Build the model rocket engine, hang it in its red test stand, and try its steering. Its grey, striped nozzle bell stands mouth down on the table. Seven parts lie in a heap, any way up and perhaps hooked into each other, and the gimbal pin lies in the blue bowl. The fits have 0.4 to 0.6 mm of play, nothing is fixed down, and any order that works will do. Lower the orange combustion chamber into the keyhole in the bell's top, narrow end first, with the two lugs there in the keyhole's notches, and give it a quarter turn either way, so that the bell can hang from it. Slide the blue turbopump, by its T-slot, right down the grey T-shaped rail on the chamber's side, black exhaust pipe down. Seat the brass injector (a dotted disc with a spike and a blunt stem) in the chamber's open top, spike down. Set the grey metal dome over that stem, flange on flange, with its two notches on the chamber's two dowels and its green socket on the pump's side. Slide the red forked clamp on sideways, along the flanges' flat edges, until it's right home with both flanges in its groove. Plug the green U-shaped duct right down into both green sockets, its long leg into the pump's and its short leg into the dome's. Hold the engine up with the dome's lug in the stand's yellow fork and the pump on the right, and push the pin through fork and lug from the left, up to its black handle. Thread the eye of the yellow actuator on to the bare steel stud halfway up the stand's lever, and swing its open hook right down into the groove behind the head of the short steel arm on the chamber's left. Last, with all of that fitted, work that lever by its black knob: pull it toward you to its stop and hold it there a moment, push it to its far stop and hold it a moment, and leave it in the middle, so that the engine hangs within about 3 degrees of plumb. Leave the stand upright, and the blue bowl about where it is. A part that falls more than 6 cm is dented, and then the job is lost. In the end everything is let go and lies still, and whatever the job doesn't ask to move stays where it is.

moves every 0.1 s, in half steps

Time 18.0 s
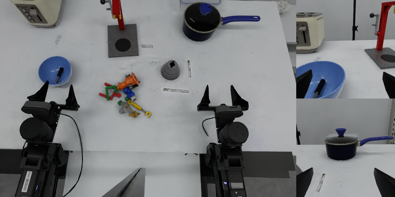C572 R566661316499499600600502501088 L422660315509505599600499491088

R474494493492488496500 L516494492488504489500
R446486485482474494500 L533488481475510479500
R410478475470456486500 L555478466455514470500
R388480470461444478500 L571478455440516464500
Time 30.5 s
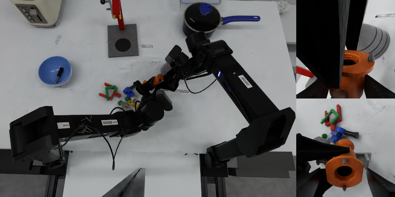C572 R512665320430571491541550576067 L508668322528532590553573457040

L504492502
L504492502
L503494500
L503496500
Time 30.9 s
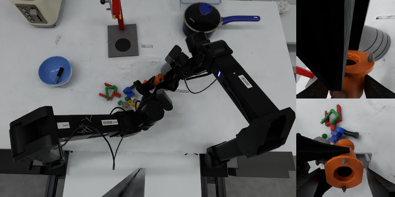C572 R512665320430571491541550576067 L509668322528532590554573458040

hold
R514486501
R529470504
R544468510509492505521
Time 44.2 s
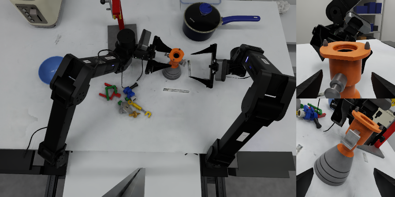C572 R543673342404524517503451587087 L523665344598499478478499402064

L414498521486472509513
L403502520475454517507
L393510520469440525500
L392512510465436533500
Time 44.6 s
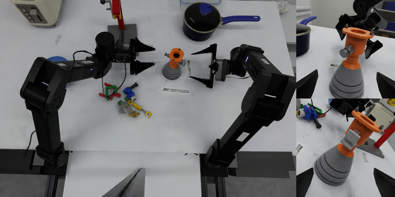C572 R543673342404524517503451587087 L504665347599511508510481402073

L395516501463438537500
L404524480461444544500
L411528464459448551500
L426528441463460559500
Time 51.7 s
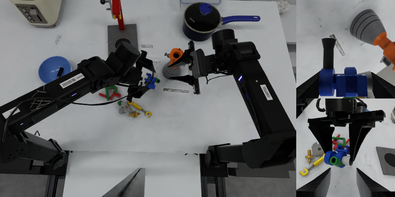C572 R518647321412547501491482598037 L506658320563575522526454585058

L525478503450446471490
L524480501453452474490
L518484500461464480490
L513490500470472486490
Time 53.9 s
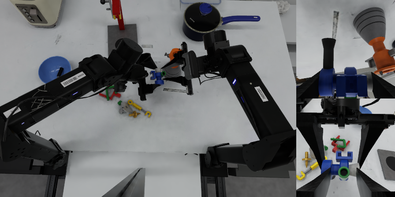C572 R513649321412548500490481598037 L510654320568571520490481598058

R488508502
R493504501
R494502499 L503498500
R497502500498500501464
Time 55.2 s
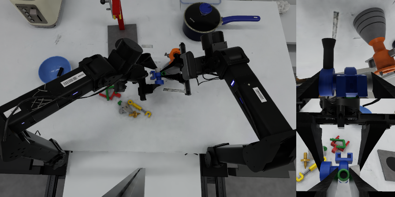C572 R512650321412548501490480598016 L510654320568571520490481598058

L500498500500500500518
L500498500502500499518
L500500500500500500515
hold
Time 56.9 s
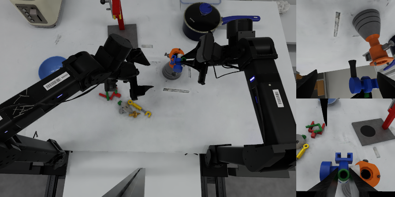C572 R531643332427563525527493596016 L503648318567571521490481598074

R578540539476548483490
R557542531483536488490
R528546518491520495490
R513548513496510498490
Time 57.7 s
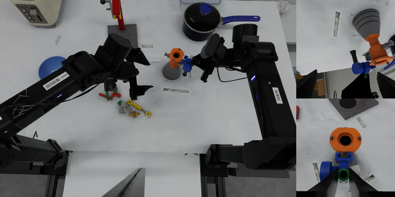C572 R541654337437571533546500589016 L503647318568571520490481598074

hold
hold
R503502503
R503504503502500499490
R501504502
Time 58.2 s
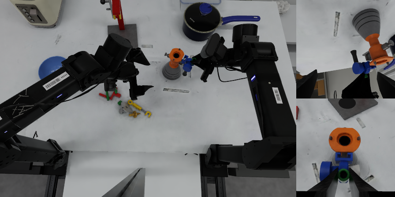C572 R541654337438571533547499588016 L503647318568571520490481598074

R501504502
R501506502
R501510502
R500514500
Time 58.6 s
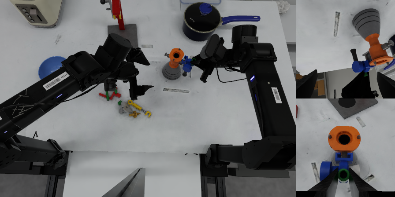C572 R541655337438571533547499588016 L503647318568571520490481598074

R501514502
R501508502
R501508502
R502508499
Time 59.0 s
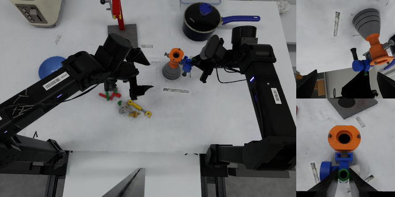C572 R541656337437570534547499588016 L503647318568571520490481598074

R502508499
R502508499
R502508499
R503508500
R502508499
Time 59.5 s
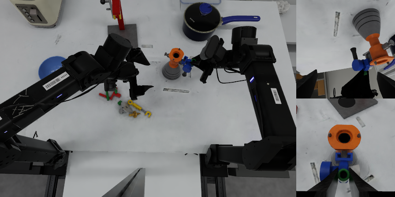C572 R541656337438571534547499588016 L503647318568571520490481598074

R500504500
hold
R500496500
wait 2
R500504500
R500510500
R501510502
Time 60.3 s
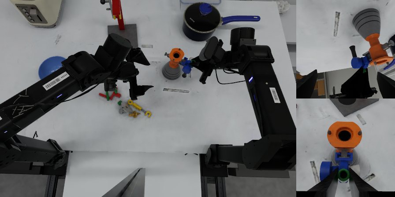C572 R541658337438571533547499588016 L503647318568571520490481598075

R501510502
R500512503
R498512501
R500506500
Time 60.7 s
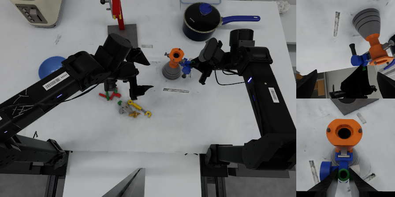C572 R541659337438571533546499589016 L503647318568571520490481598075

hold
hold
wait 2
R500502500501500502514 L489520483504496512460
R500502500501500502511 L478540464506492523460
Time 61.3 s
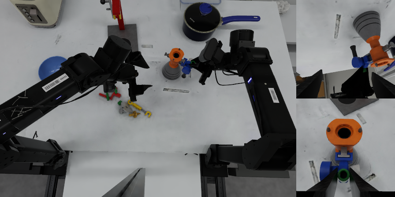C572 R541660337437570534547499588022 L502649316565573522490479597052

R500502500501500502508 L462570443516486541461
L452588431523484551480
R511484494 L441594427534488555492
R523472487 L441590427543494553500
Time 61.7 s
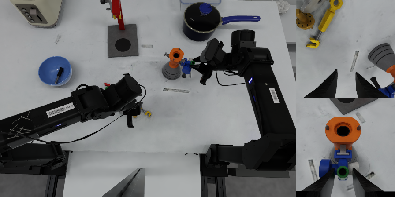C572 R543659337438570535547498588026 L493666300539585537496461592023

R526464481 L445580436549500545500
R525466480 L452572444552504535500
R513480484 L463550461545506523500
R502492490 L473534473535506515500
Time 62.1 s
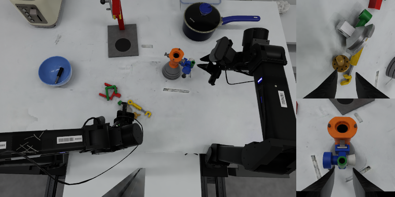C572 R547654335438570535547498588026 L485679289523578558513438578023

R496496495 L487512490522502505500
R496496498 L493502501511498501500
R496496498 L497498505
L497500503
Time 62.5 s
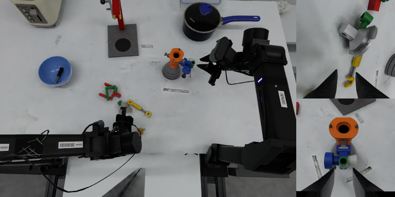C572 R547654334437570534547499588026 L484680288523574563513434574023

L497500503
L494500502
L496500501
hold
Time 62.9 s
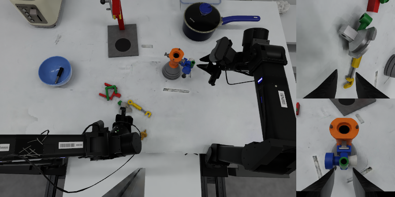C572 R547654334437570534547499588026 L484680288523574564513433573023

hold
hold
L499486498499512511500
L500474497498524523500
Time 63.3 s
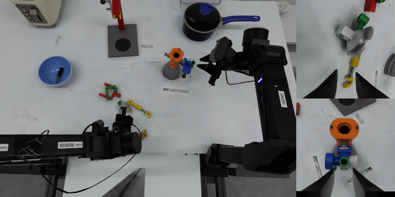C572 R547654334437570534547499589026 L484678288522574563518433572023

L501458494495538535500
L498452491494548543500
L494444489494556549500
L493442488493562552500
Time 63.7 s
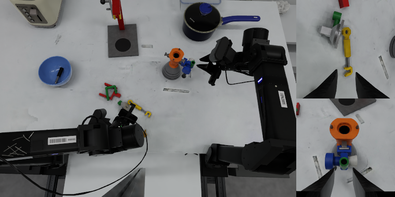C572 R547653334437570534547499589026 L485667287520581555553444563023

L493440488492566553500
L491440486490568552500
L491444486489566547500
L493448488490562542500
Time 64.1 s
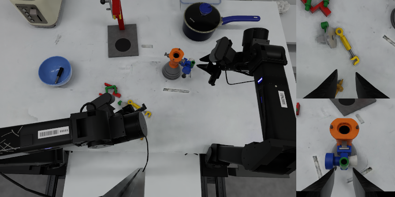C572 R547653334437570534547499589026 L485655286515588544587467537023

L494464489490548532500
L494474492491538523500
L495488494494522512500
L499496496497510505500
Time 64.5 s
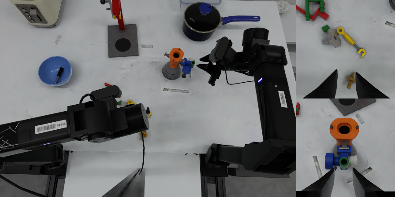C572 R547653334437570534547499589026 L484650285512592538596480519023

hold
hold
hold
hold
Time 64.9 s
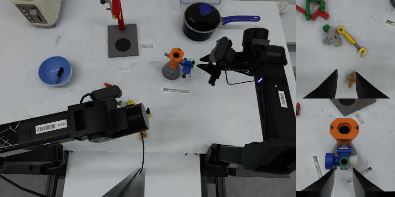C572 R547653334437570534547499589026 L484650285511592537596481519023

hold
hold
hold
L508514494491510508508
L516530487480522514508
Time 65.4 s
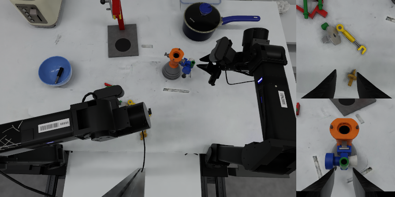C572 R547653334437570534547499589026 L485652284511594533597484516027

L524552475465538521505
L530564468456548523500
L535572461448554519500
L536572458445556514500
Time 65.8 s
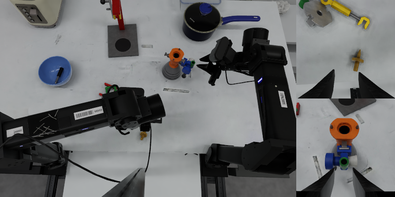C572 R547653334437570534547499589026 L491664278503600503599497490030

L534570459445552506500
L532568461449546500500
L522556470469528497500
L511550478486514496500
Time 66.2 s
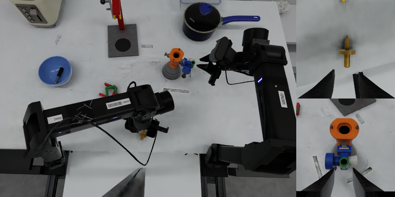C572 R547653334437570534547499589026 L496677272499597476595493468030

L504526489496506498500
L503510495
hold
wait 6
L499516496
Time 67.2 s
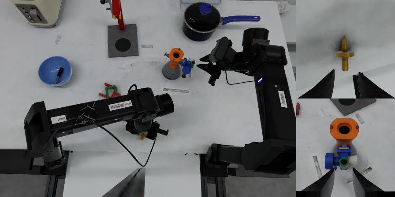C572 R547653334437570534547499589026 L496679271499597475594492466030

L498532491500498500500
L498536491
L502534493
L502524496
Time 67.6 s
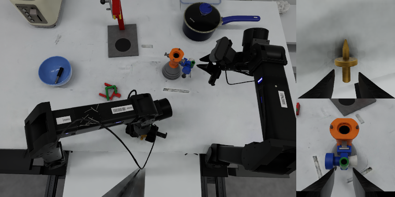C572 R547653334437570534547499589026 L496685270499597475594493466030

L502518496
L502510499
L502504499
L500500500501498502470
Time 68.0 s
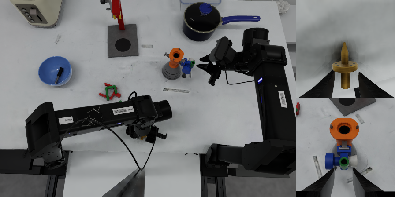C572 R547653334437570534547499589026 L496687269499597475594492466023

L498500501501498502470
L498500501501498502484
L498500501500498500491
L498500501500498500491
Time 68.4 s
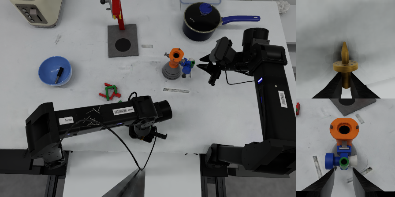C572 R547653334437570534547499589026 L496687269499597475594492467010

L498500501500500500491
L498480501
L498460501
L498448501
L498448501
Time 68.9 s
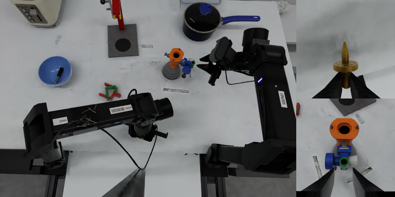C572 R547653334437570534547499589026 L496681269499597475594492467010

L497468500
L496486498
L497494500
L498496501
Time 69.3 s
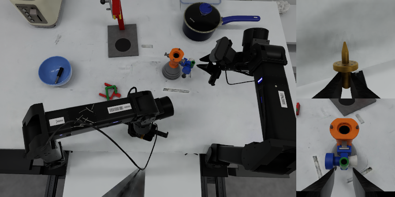C572 R547653334437570534547499589026 L496679269499597475594493467010

L500496500
L500496500
L500496500
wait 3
L519480510498484494491
L539462520494470489491
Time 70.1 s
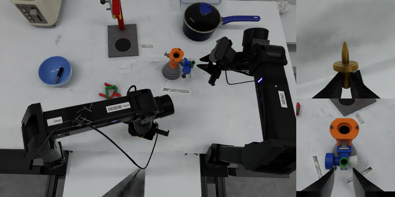C572 R547653334437570534547499589026 L498675271503597475596490472010

L565440535485452481491
L577430543478440479491
L582424557471434477491
L583424561467434475491
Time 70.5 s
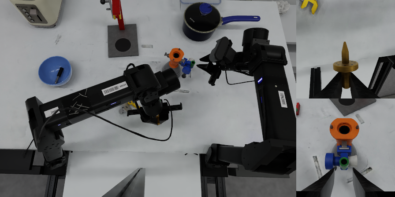C572 R547653334437570534547499589026 L513661281528591469596474511010

L578428571464436475491
L578430576461438475491
L572434588459440472491
L567438595455442470491
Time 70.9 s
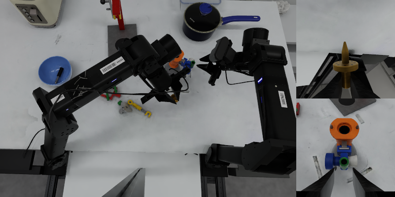C572 R547653334437570534547499589026 L526647298556576467577466554010

L556446607451446468491
L548450613448450465491
L530464620447454463491
L520470626446460462491
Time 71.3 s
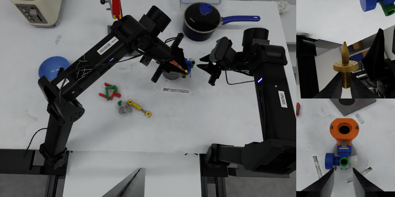C572 R547653334437570534547499589026 L533639321580552471547475585010

L502490622447470463491
L487506617448476465491
L483526584462486472491
L486538555474496477491
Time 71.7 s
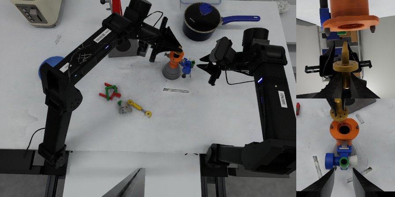C572 R547653334437570534547499589026 L529643342592529475528494596010

L495544525486502486491
L503546503494504492491
L505526496498504494491
L505508496501504494491
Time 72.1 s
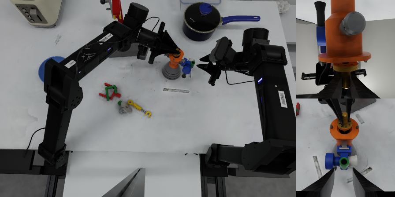C572 R547653334437570534547499589026 L529650344593525474527497596010

L505500496501504494491
L503502495
L503500495
L502500493
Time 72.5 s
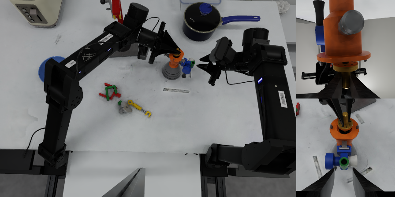C572 R547653334437570534547499589026 L529650344594524474528497596010

L502500496
hold
hold
hold
